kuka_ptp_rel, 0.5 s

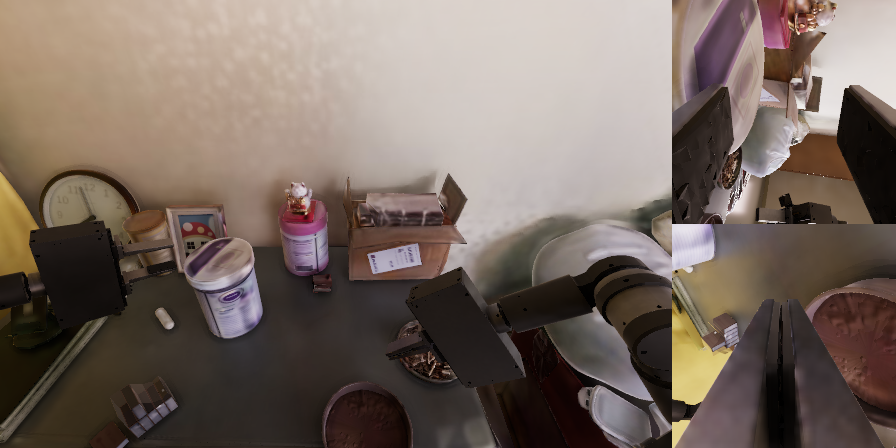R joints 143 -80 52 111 66 -90 -79, 421 -99 149, 14 73 -67, -40 -58 -71, 0. L joints 55 51 -74 -105 -84 51 -64, 553 309 236, 62 -76 -19, 13 -14 98, 41. Torso joints 171. Base. Camera 145 0 583, 83 0 -56, 0 -100 0

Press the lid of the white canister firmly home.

L: PTP_REL {A1 -7.59, A2 0.81, A3 6.90, A4 0.91, A5 5.22, A6 1.91, A7 -7.10}
L: GRIP(40.0)
